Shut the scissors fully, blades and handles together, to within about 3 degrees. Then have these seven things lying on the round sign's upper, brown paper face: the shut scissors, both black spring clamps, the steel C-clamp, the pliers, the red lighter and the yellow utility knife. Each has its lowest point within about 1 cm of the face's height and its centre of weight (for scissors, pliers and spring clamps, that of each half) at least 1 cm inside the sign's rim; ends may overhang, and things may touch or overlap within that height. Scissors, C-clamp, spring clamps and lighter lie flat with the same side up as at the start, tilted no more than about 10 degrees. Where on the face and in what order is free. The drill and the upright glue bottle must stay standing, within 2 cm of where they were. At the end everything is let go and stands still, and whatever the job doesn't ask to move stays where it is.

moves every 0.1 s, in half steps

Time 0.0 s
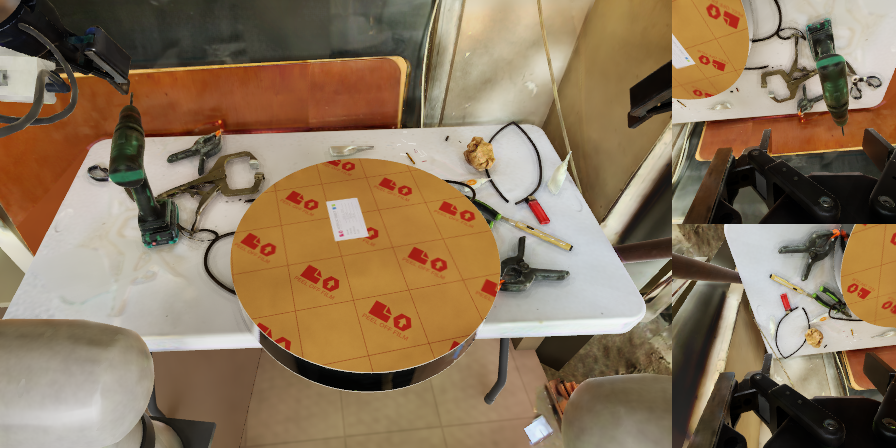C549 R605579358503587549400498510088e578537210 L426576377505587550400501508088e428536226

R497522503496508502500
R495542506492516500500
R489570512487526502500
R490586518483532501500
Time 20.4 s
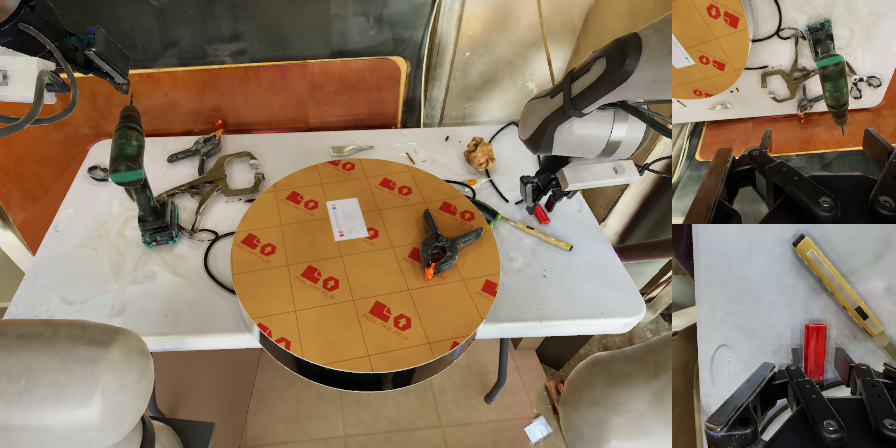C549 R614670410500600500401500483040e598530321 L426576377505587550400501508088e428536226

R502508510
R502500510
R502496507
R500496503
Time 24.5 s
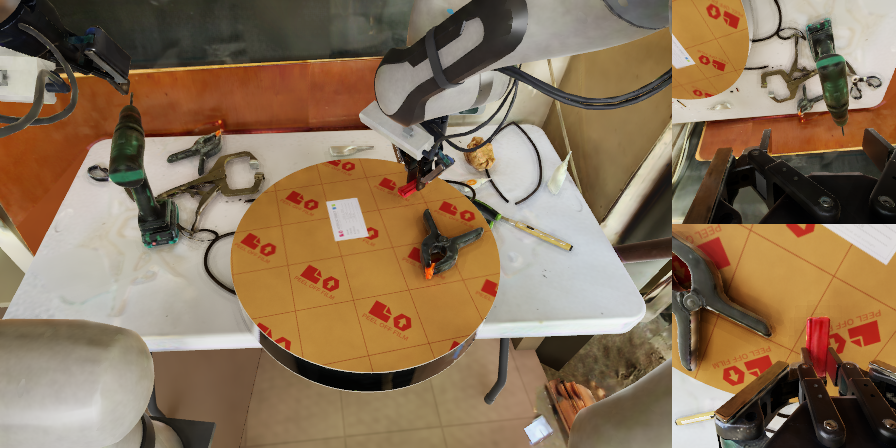C549 R543644403501600499437502578021e575519306 L426576377505587550400501508088e428536226

R417478490503536503490
R427496494503530503490
R443510497501524501490
R456522501500520503490
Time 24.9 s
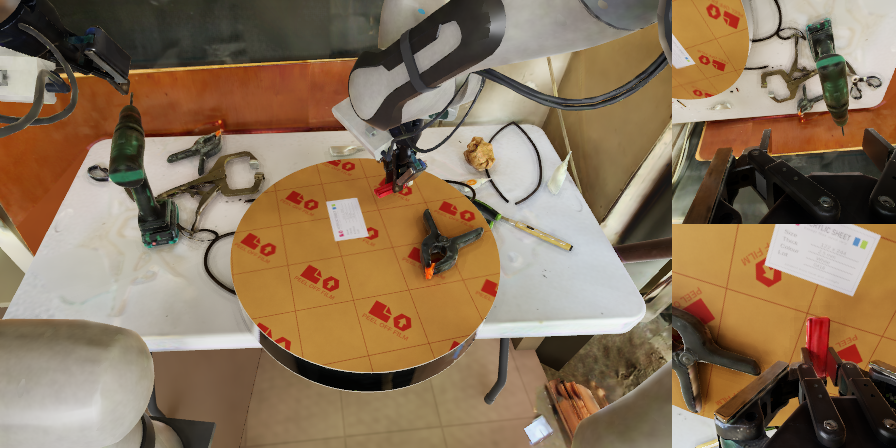C549 R532642400501600499451501587021e572519305 L426576377505587550400501508088e428536226

R463528505500516503490
R467526510501514501490
R471520514503510503490
R477516517506506503490
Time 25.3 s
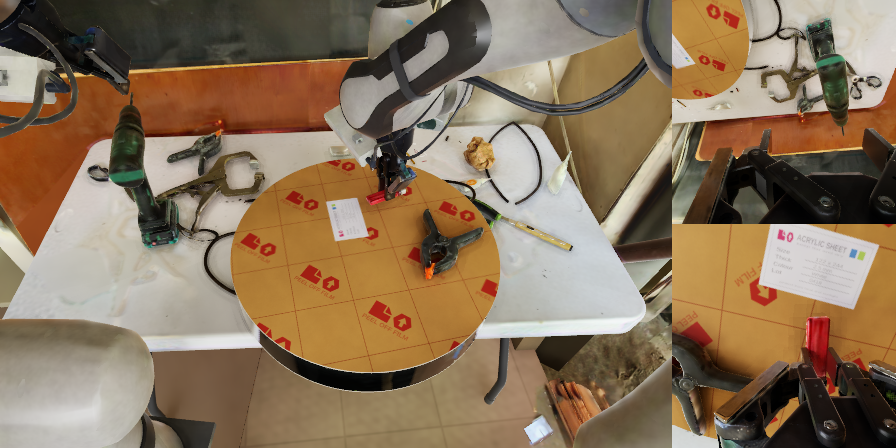C549 R528646399501600497458503590021e571520308 L426576377505587550400501508088e428536226

R484516518506504503490
R488518516506502503490
R491520516506502503490
R491522516506500503490
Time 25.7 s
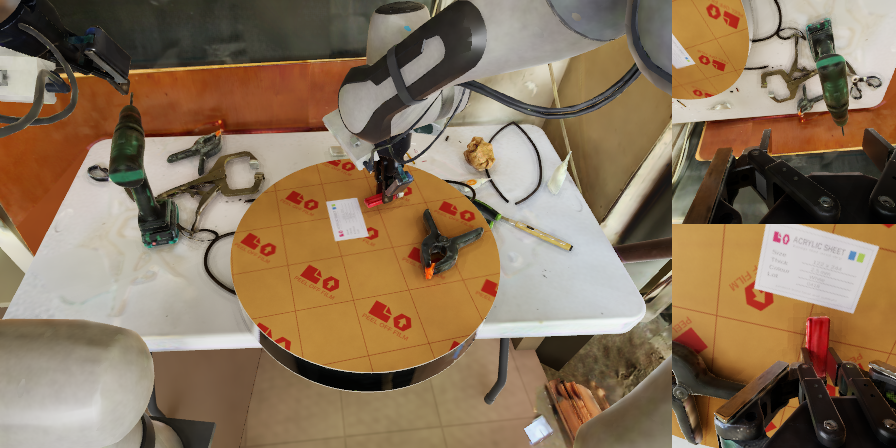C549 R528649399501600497458503591021e570521309 L426576377505587550400501508088e428536226

R491518516506500503490
R492512515507500501490
R492506515506500500490
R494502513506502500490
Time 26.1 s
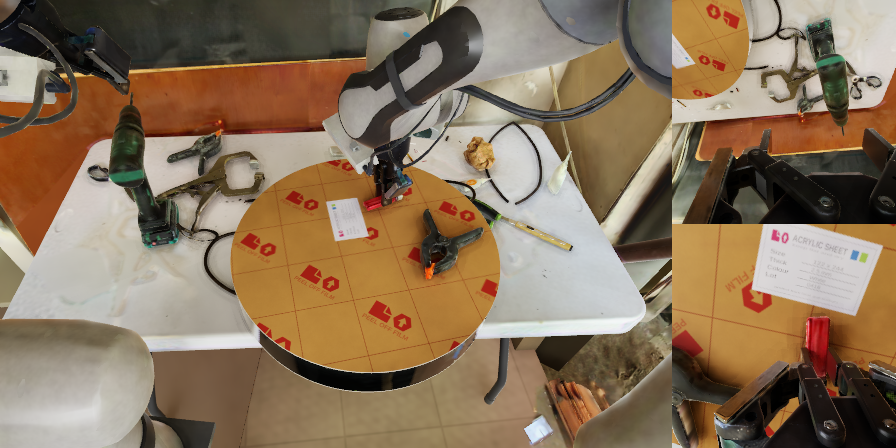C549 R528650399500600497458503591021e570521310 L426576377505587550400501508088e428536226

R494500513507502501490
R494500513507502501490
R493502510
R497502506
